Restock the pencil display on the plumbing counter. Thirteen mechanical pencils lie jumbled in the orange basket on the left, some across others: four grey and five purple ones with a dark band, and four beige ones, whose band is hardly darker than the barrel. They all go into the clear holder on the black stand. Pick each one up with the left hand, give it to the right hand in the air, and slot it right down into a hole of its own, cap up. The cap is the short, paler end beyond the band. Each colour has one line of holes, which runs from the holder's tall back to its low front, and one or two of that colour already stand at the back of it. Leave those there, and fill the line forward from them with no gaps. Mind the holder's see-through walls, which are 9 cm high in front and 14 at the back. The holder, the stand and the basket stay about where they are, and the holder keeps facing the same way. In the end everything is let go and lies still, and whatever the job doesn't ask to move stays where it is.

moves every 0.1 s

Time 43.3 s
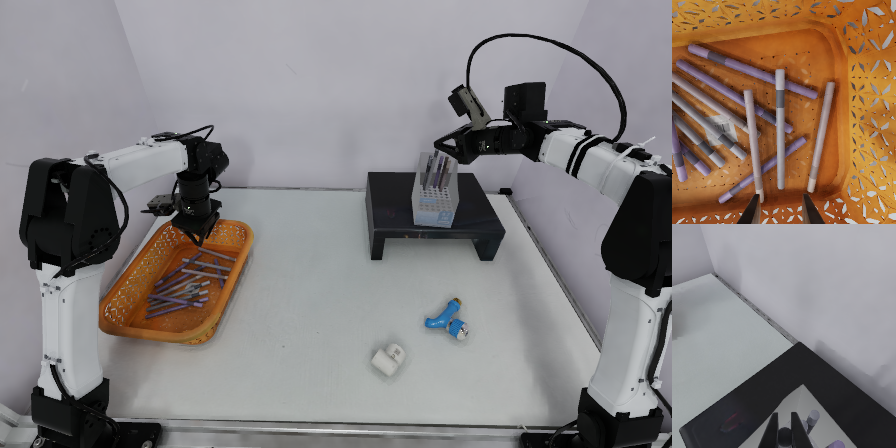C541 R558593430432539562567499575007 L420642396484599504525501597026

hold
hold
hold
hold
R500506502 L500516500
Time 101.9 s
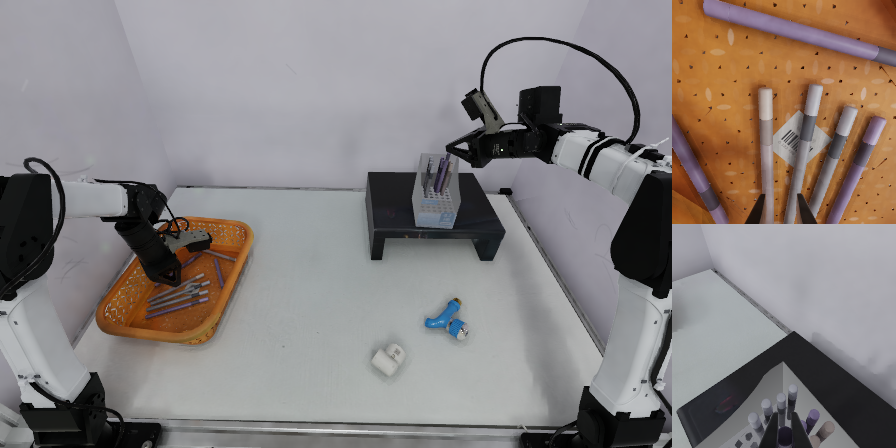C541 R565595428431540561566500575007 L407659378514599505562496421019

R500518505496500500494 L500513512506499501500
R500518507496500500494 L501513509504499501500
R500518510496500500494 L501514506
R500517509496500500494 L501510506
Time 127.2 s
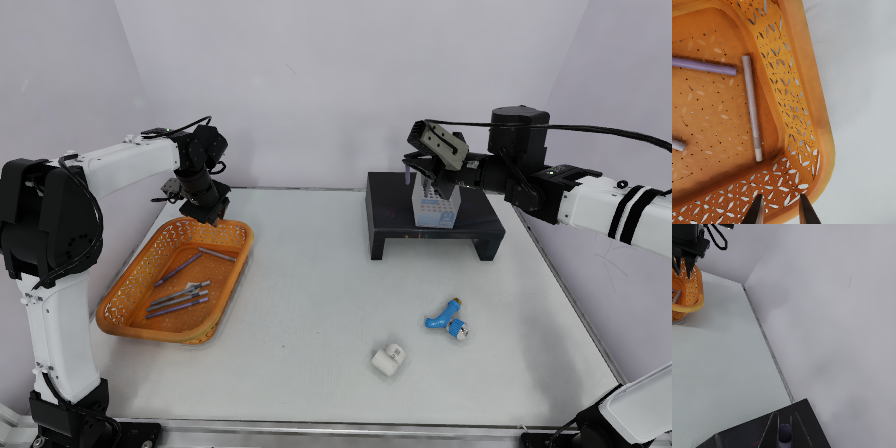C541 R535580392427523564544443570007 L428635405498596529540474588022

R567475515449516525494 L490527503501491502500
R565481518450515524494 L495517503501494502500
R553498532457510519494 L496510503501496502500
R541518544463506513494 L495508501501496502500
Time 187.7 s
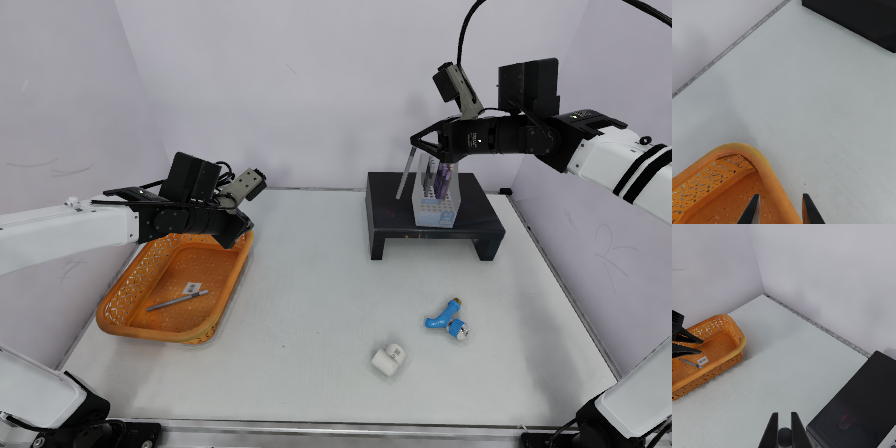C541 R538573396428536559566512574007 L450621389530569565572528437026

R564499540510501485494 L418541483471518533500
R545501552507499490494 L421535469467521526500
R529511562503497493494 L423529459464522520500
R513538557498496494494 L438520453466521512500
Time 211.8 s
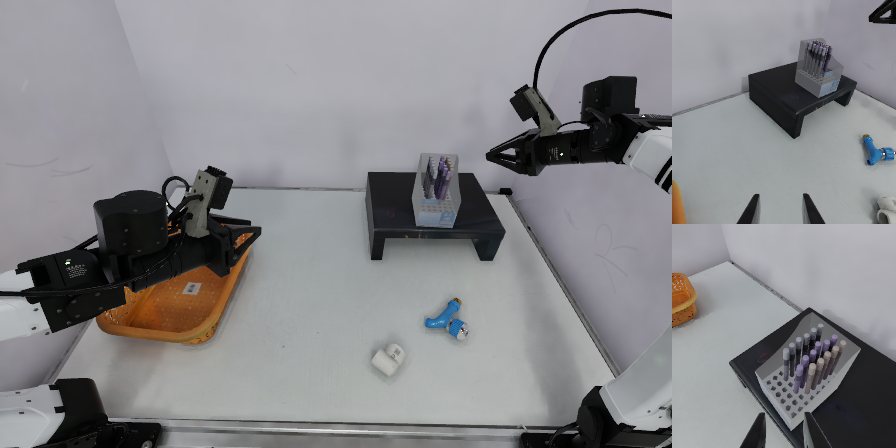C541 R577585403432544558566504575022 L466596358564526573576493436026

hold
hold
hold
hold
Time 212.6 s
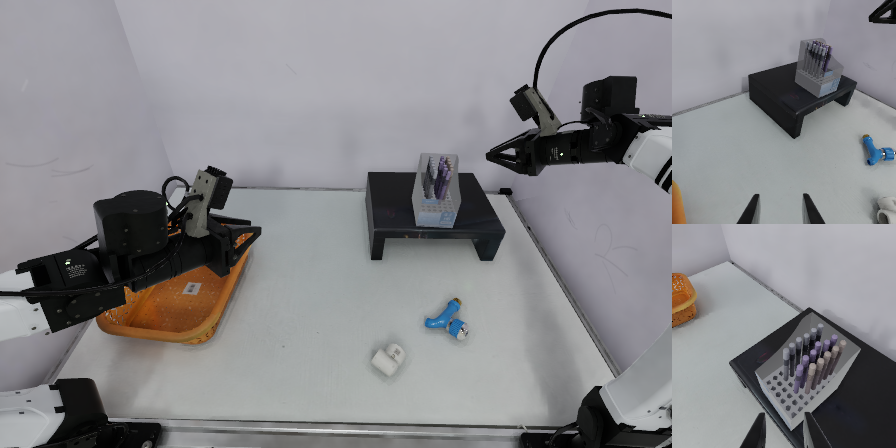C541 R577585403432544558566504575022 L466596358564526573576493436026

hold
hold
hold
hold
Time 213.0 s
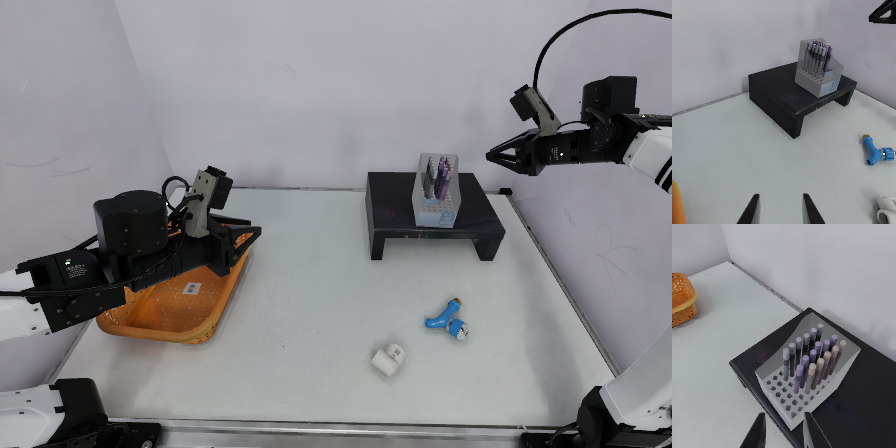C541 R577585403432544558566504575022 L466596358564526573576493436026

done
